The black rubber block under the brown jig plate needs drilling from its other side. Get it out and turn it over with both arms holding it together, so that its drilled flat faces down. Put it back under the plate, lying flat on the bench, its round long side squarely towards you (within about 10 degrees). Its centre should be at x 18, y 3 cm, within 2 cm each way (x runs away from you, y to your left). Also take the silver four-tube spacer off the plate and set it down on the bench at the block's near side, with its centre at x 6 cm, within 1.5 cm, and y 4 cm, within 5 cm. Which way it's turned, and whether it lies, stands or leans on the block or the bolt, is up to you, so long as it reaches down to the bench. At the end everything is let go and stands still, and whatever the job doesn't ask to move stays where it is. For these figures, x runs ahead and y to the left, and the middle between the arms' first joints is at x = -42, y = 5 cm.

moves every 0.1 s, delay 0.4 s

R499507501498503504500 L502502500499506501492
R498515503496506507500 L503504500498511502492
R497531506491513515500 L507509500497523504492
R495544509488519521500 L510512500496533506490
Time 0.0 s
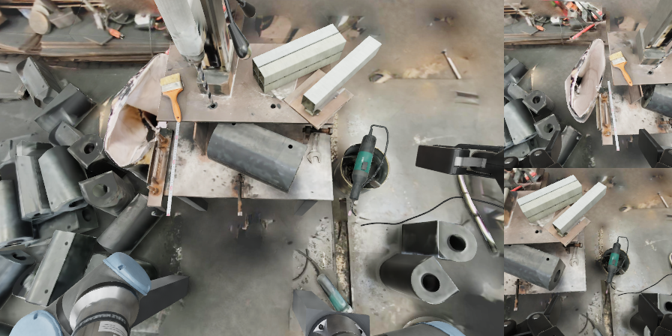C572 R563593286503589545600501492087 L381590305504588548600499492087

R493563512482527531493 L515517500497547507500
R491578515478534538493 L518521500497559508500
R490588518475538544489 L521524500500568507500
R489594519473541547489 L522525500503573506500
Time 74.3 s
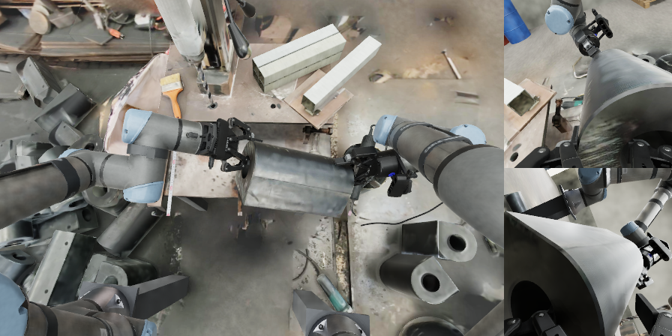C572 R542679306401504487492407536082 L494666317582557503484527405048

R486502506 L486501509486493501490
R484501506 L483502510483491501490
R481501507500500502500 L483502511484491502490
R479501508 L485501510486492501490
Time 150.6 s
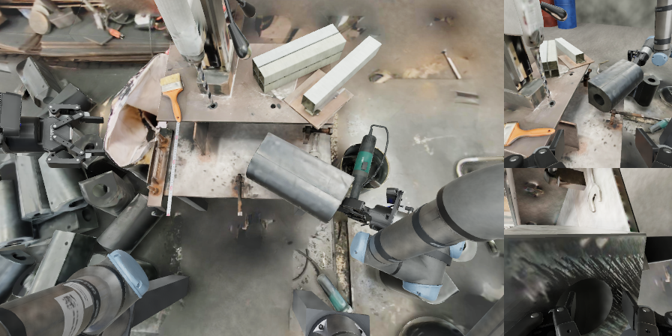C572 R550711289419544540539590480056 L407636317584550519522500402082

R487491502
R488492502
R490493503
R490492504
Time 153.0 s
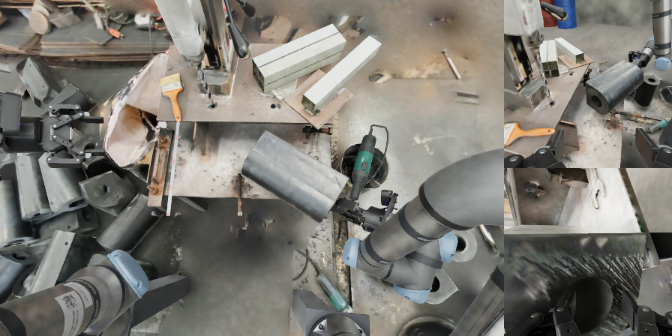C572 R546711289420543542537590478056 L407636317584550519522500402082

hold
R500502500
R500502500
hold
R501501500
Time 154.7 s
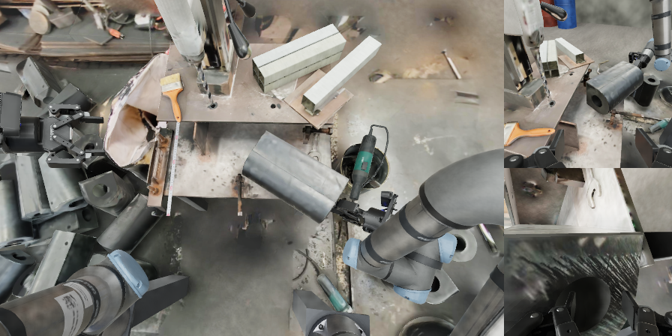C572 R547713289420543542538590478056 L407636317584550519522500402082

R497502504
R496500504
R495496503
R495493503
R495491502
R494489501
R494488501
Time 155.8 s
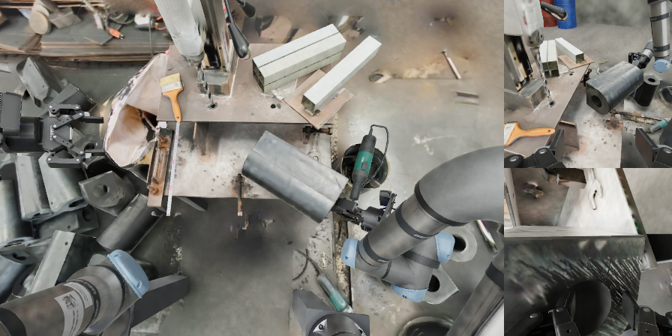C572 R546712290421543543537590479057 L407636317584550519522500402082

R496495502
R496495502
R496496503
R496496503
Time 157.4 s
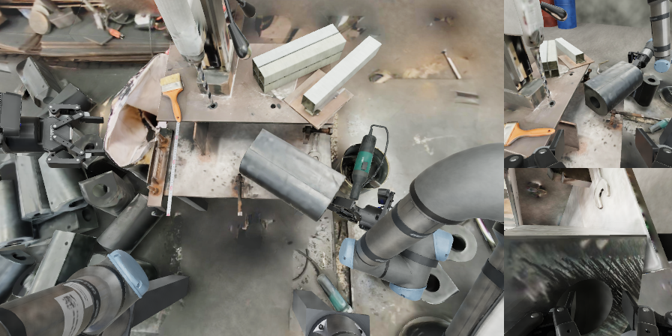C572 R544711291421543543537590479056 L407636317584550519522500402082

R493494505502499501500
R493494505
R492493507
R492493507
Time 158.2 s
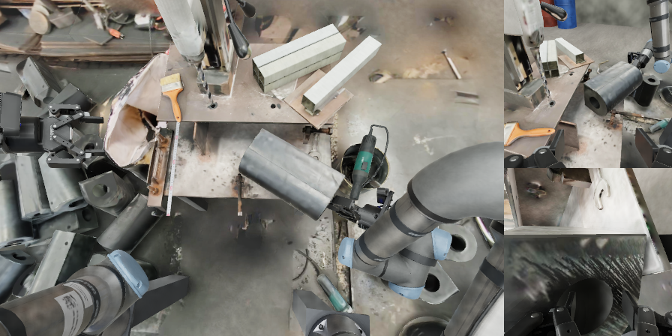C572 R543711291421543543537590479056 L407636317584550519522500402082

R491493508502498502500
R490492508502498501500
R490492509502498502500
R490492508502498501500
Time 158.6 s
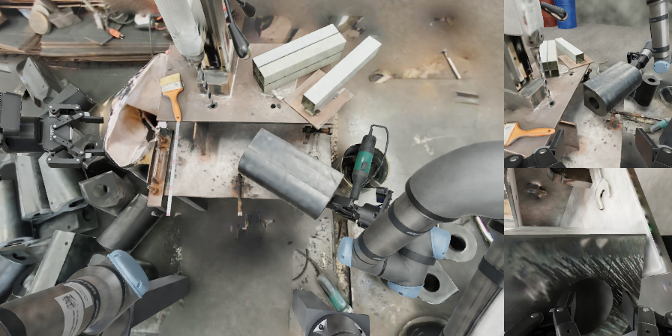C572 R543711292421543543537590479056 L407636317584550519522500402082

R489491509502498501500
R490492507502498501500
R490491507
R489489509502498501500
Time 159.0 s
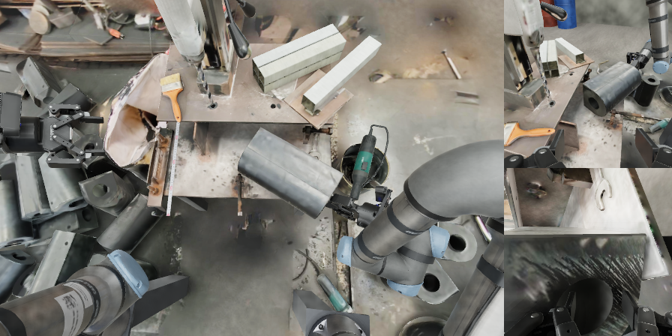C572 R542711293420542543537591479056 L407636317584550519522500402082

R490490508502498501500
R494492505
R495492505
R495491505
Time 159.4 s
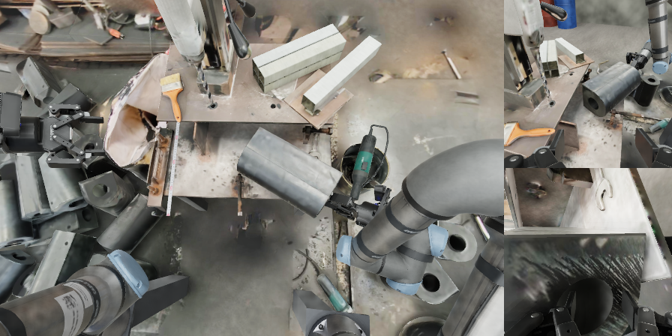C572 R542711294420542543536591479056 L407636317584550519522500402082

R496492504
R497493502
R498493502
R499493501
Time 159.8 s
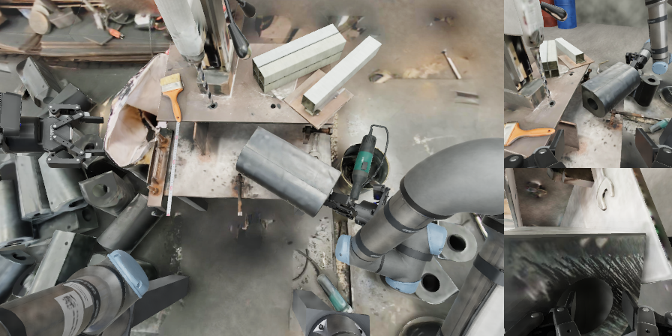C572 R541711294420542543536591479056 L407636317584550519522500402082

R499494501
R499494501
R499495501
R499495501
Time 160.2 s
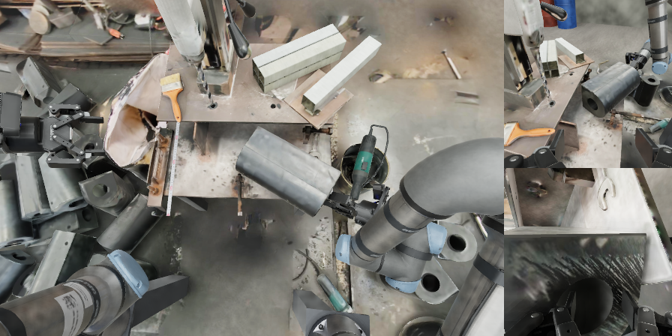C572 R541711294420542542537591479056 L407636317584550519522500402082

R499495501
R499495501
R499496501
R500500500500500500500
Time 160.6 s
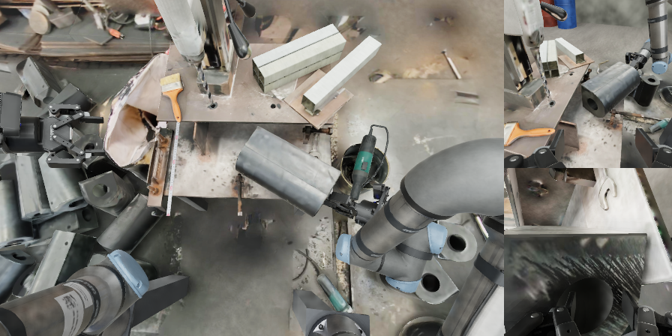C572 R541711294420542542537591480056 L407636317584550519522500402082

hold
R500501500
R500502500
R500502500
R500502500
R500501500
R500501499
R501501499
hold
R501502499
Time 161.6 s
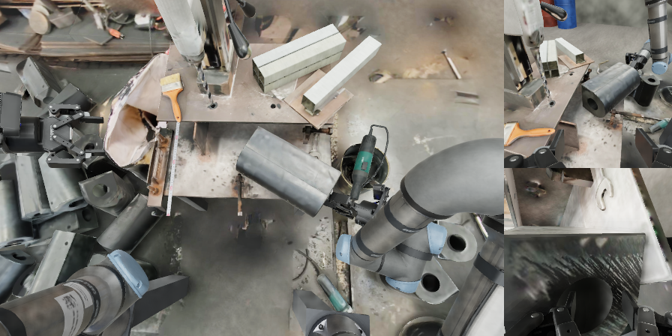C572 R541712294420542542537591479056 L407636317584550519522500402082

R501503499
R501503499
R500502499
hold
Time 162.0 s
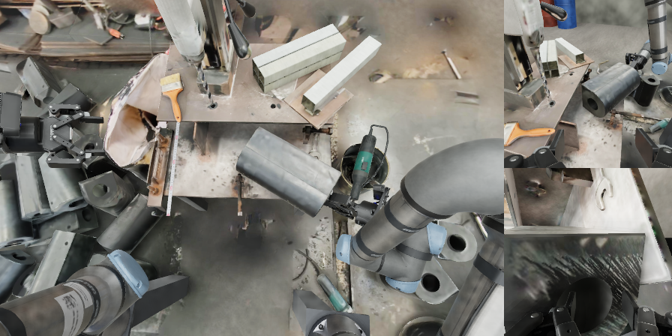C572 R542712294420542542537591480056 L407636317584550519522500402082

hold
hold
R499502502500499500500
R498503503501498501500
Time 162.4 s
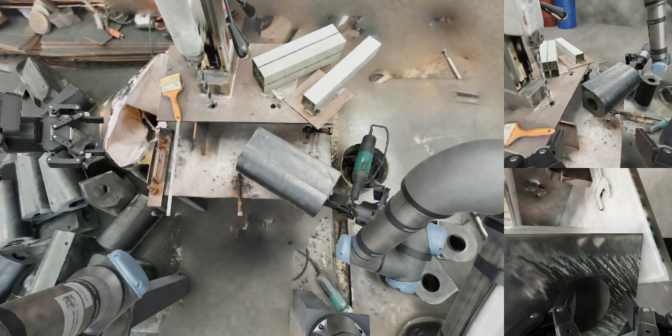C572 R542713294420542542537591480056 L407636317584550519522500402082

R497502504
R496499504
R495495504
R495492503
R494490502500500500500
R492488502501501500500
R492488502
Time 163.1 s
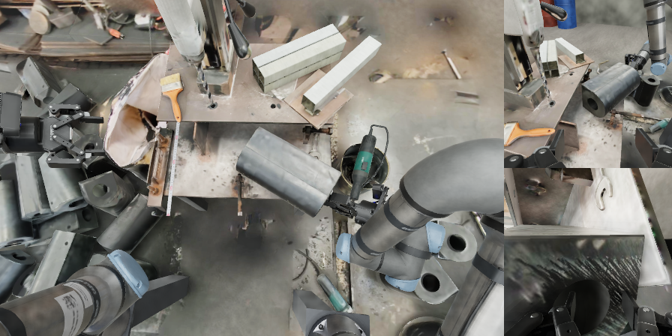C572 R541713294419541542536591481056 L407636317584550519522500402082

R492490502
R492491504
R491490505
R490490505
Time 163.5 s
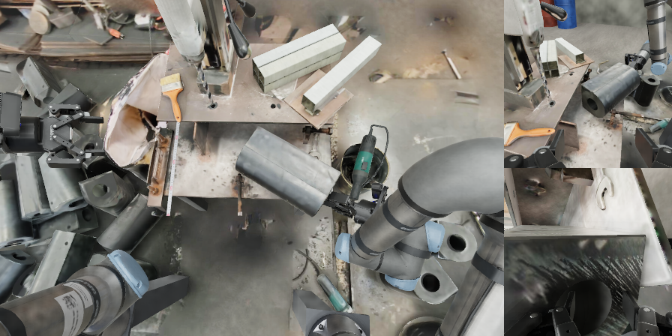C572 R541713295419541542536591480057 L407636317584550519522500402082

R489490506
R490490506
R489490507
R489491507
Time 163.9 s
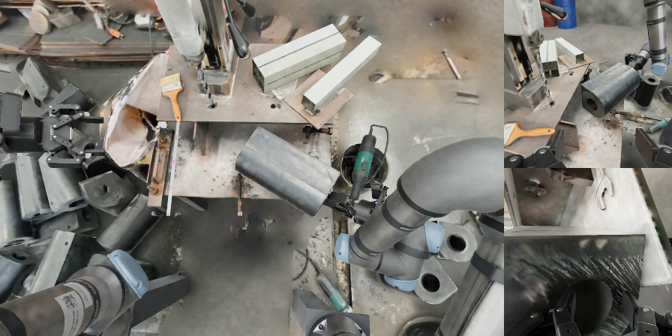C572 R540712295420542542536591480056 L407636317584550519522500402082

R489491508502498501500
R488489509
R487490509502498501500
R486489510502498502500
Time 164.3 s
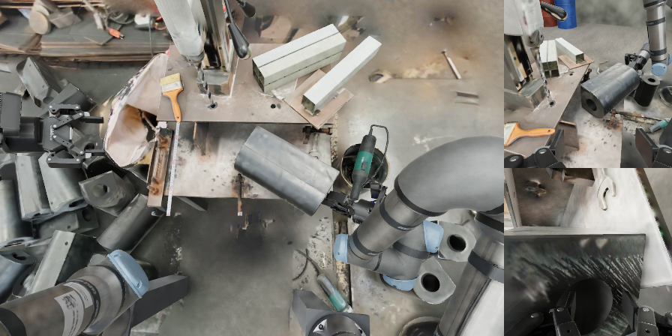C572 R540712295420542542537591479056 L407636317584550519522500402082

R488489510502498502500
R487489511502498502500
R488490509502498501500
R489491509502498501500
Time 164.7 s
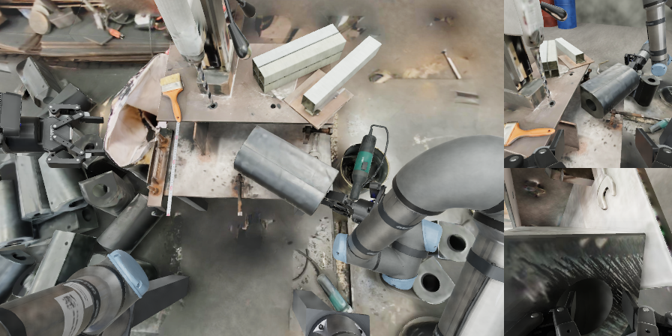C572 R539712295420542542536591479056 L407636317584550519522500402082

R488490510502498501500
R489490510503497501500
R488490511503497501500
R488490511503497501500
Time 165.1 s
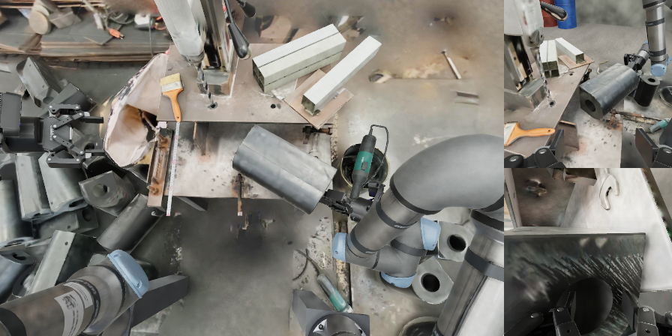C572 R538712296419542542536591479056 L407636317584550519522500402082

R487489512503497501500
R488489511503497501500
R487489512503497502500
R486489512503497502500
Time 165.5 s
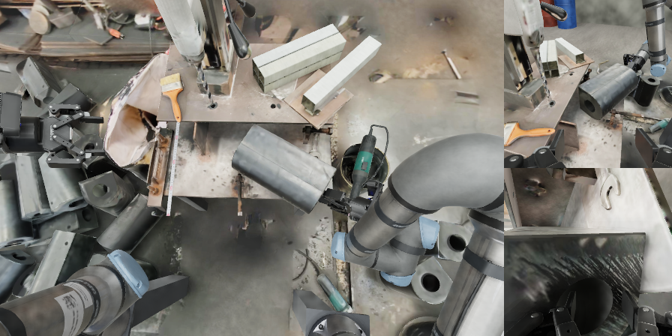C572 R538712297419542542536591479056 L407636317584550519522500402082

R485488513503497502500
R485488513503497502500
R484487514503497502500
R485488513503497501500
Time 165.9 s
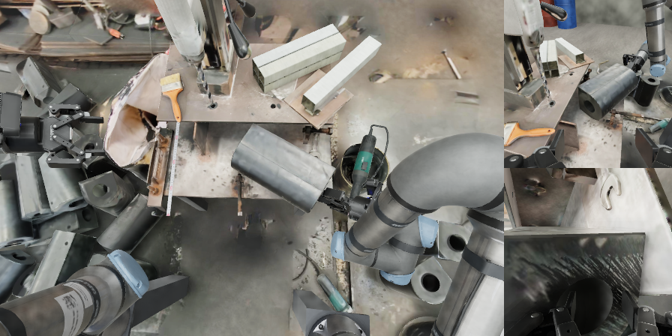C572 R537712297419542542536591479056 L407636317584550519522500402082

R489490510503498501500
R488490510503498501500
R489490510503498501500
R489490510503498501500
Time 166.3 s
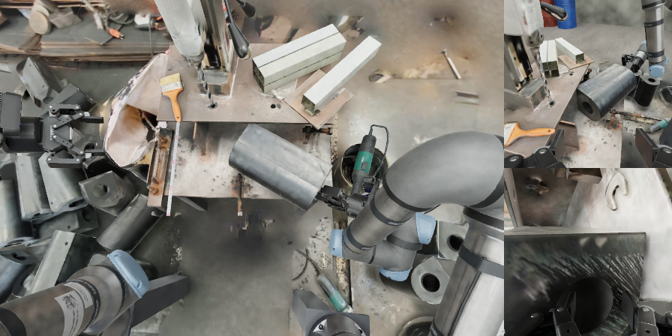C572 R535712299419541541536591479056 L407636317584550519522500402082

R489490509503498501500
R489490510503498501500
R489490509503498501500
R489490509503498501500
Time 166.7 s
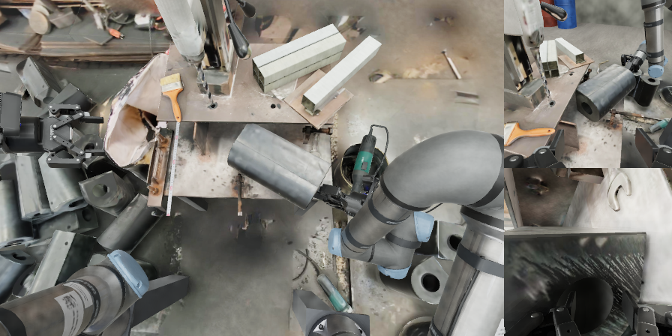C572 R534711300418541541536591480056 L407636317584550519522500402082

R488488510503498501500
R490489508503498501500
R492490507503498501500
R492489507503498501500
